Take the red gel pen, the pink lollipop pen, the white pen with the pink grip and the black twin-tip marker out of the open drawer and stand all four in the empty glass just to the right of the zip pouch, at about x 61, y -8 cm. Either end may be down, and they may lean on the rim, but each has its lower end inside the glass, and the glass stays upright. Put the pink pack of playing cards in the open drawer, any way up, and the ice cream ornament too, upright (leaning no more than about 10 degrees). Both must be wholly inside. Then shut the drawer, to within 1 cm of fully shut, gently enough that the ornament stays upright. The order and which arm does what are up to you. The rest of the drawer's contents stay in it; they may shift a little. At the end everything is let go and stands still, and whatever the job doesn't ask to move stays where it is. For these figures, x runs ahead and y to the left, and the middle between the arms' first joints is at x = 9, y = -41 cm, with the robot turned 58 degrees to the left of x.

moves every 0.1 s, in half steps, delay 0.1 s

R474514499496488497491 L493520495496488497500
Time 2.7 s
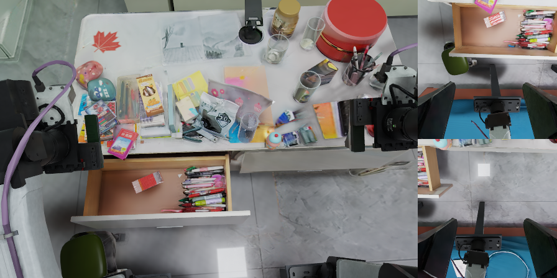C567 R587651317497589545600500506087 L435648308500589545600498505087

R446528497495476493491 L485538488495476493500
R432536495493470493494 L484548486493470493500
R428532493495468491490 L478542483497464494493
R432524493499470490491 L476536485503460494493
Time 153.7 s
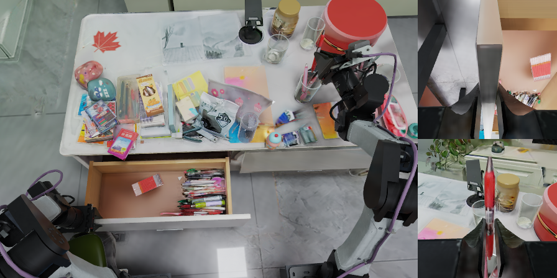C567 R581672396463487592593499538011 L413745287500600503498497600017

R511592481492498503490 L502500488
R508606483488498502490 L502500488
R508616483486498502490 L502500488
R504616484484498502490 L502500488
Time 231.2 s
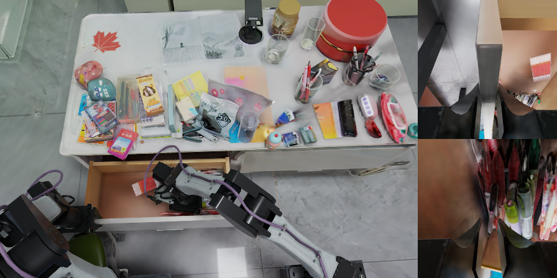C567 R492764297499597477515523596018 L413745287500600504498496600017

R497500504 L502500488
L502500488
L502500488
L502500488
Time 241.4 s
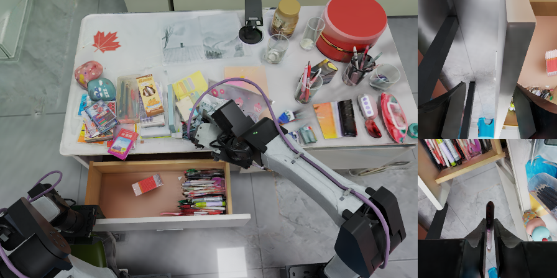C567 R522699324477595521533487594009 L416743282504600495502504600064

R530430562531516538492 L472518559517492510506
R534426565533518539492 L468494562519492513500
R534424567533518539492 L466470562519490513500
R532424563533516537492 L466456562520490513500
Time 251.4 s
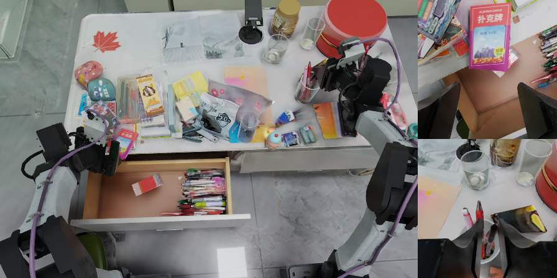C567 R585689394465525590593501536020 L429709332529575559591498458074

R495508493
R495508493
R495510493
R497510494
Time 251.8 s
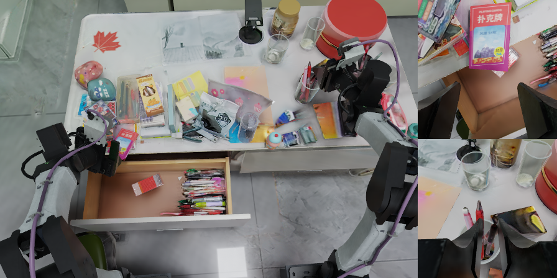C567 R585688394464524590593500537020 L429709332529575559591497458074

R497508494
R497508494
R497508494
R497508494
R497508496
R497508496
R499508496
R499508496
R499508496
R499506496
R499506496
R499504496
R498506498
R498506498
R498504498
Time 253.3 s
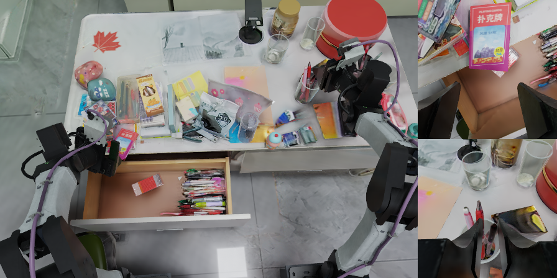C567 R585688394464524590593500537020 L429709332529575559591497458074

R498506498
R500506498
R500504500
R500504500
R500504500
R503492490 L505510511
R507478481 L509522521
R516466458 L512532532500502500500
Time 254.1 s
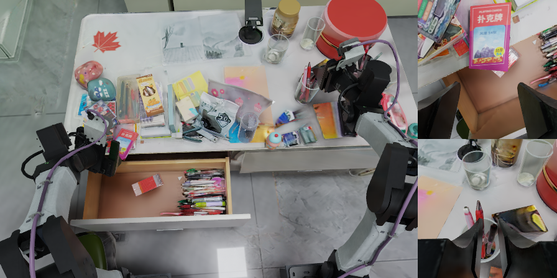C567 R585688393464525590593501537020 L429709332529575559591498458074

R526454441 L515544540
R524452457 L507538535
R514450453509496495500 L504530533
R502436452517492492500 L501524534
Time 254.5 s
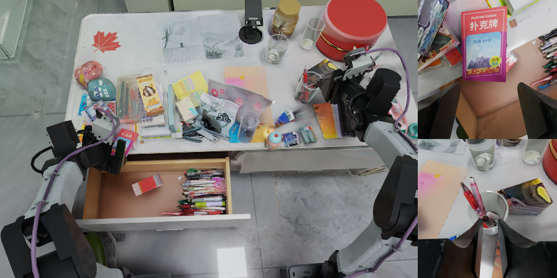C567 R587691382463534587593509536020 L432713335531576557589497455074

R505418464526492489500 L502522533
R500406470532488486511 L502524529
R490414470534486484511 L501520524
R481432457528484484508 L501520524
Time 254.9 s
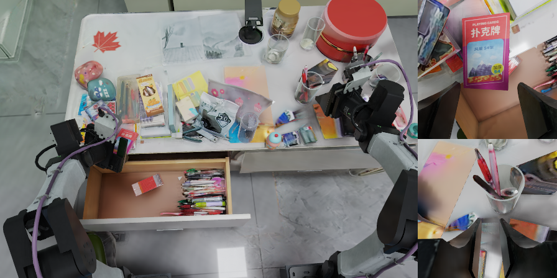C567 R585693370459539582591513540027 L433715337531576558590498455074

R478438455528482484509 L503520525
R477436457529480482509 L503522525
R475438458529480482505 L503522525
R473444458528480484509 L501520520
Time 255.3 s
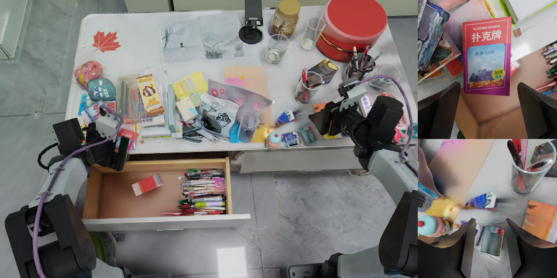C567 R579695357453542577588513546039 L433716338530576558590498456074

R471448458528480484509 L500516518
R471452458526480485506 L500514516
R469454460526478485515 L500514514500498498460
R467456459526478485515 L500514514500498498460
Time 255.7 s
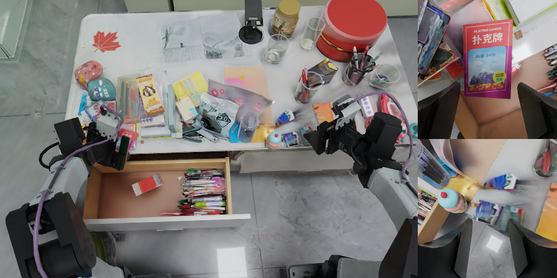C567 R575697343448545572584513553050 L433717339530576558590498456066

R465460461526478485509 L500516514500498498460
R462474465524476485500 L503516508500498498460
R465482477524474485500 L504516503498498498460
R469484492524478487500 L504516499
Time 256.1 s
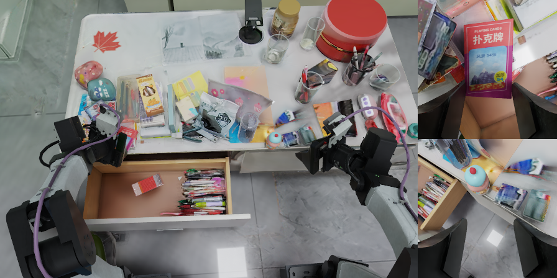C567 R568700331442549566579513560062 L433716341530575559590499456059

R478486515526480487500 L504516499
R485482534530484488500 L504516497
R490480547532486490500 L503514494
R491484551530488490500 L503514492
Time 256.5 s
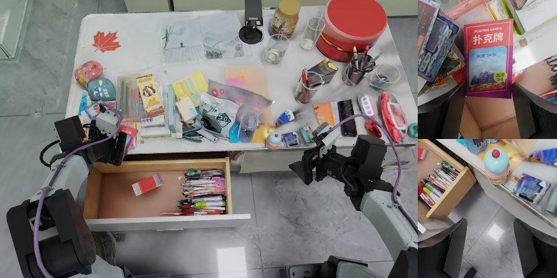C567 R564706326438552559574514566062 L433716342530574560590499457059

R495480556532488490500 L503514490494500499490
R496470560536490491500 L503514490494500499490
R500468563538492491500 L504514488494500499490
R498466564538492491500 L504514488494500499490
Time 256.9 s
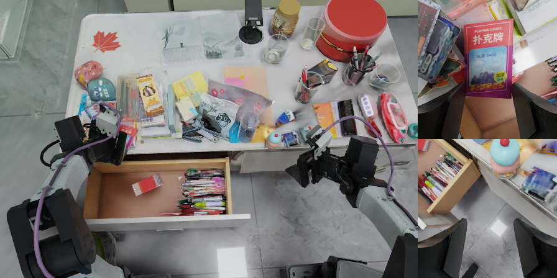C567 R563710325437555555572516568062 L432716342530574561590500457059

R498468564537492493500 L504514488494500497490
R500466563535492493500 L504514488494500499490
R502462561537492493500 L504514488494500499490
R502456561537494493500 L504514488494500497490
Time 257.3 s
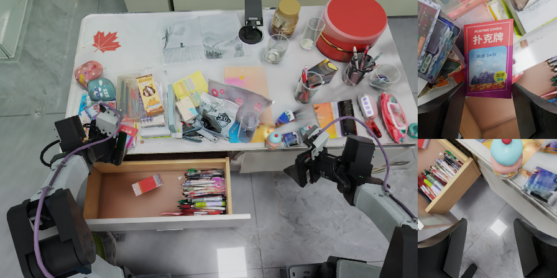C567 R562713325436555553571516569062 L432717342530574561590500457059

R502452561539494493500 L504514488494500499490
R502452561537494493500 L504514488494500499490
R502452561537494493500 L504514488494500499490
R502454559537494493500 L504514488494500497490
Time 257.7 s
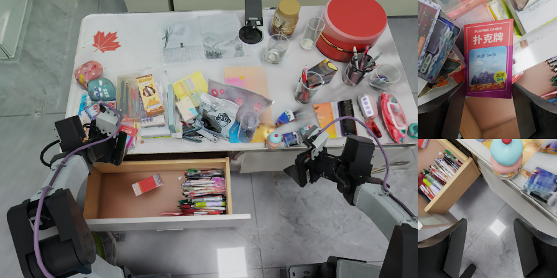C567 R562713326436555553570515570062 L432717342530574561590500457059

R503454557535496495500 L504514488494500497490
R503456553531498496500 L504514488494500499490
R504462547527498495500 L504514488494500499490
R505468539521500497500 L504514488494500497490
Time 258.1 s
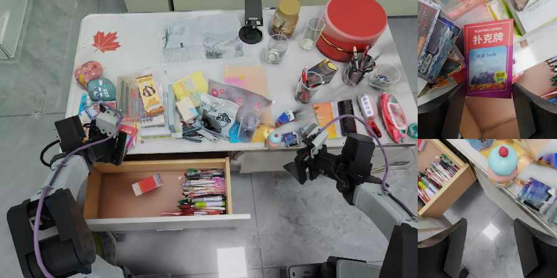C567 R562711329435552556569509572062 L432717342530574561590500457059

R505478527514500498500 L504514488494500497490
R502488514508500499500 L504514488494500499490
R501496506 L504514488494500499490
L504514488494500497490
